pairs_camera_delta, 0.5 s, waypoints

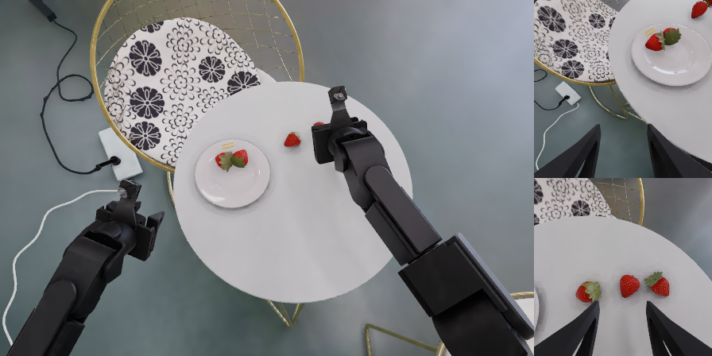R 121 -97 887, -21 -36 91, 97 -22 13, 46. L -219 63 804, 26 -37 89, 92 36 -12, 46. Camera 851, 3 -40 -91

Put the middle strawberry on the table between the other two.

R: position x=+11 y=+24 z=-32 rotation rx=+1.5 ry=-0.3 rz=-0.4 grip=+1 | L: position x=+0 y=+0 z=+0 grip=+1
